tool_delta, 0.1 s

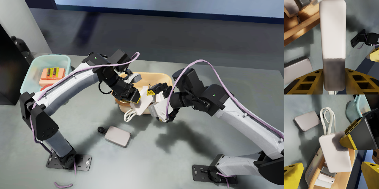R 64 585 359, -71 67 23, -42 -66 62, 89. L -17 620 394, 58 80 -17, 70 -59 -41, 29. Camera 863, 2 82 57, 100 -3 0

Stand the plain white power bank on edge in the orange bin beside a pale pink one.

R499460527520487531499 L535484487520511485471
